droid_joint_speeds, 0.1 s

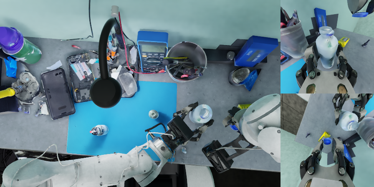R joints 49 -41 -52 -130 -29 -50 45, 284 -214 176, -1 -1 -100, 80 60 -1, 28. L joints 53 -72 6 -87 46 32 26, 319 -142 85, 65 -76 -2, -76 -65 1, 56. Camera 290 1 890, 11 6 -99, 1 -100 -6

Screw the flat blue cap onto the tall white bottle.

[-0.09, -0.48, 0.24, 0.24, 0.29, 0.07, -0.04, 1.00, 0.00, 0.00, 0.00, 0.00, 0.00, 0.00, 0.00, 0.87]
